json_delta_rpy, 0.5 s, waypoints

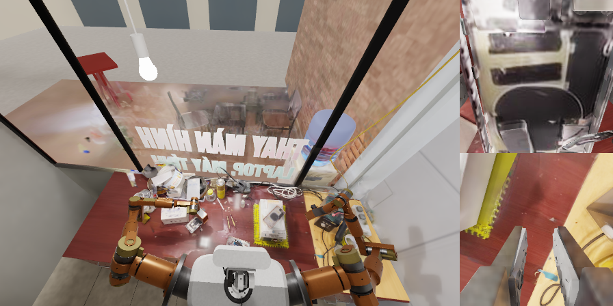R 357 -471 252, 16 6 -99, 34 -94 0, 14. L 386 265 43, -1 0 -100, -62 -79 0, 77. Camera -105 32 1312, 67 3 -74, 5 -100 1

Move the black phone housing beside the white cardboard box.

{"right": {"grip": 0.16}, "left": {"position": {"x": -0.2, "y": 1.7, "z": -10.2}, "rotation": {"roll": 0.0, "pitch": 0.0, "yaw": -0.4}, "grip": 0.77}}
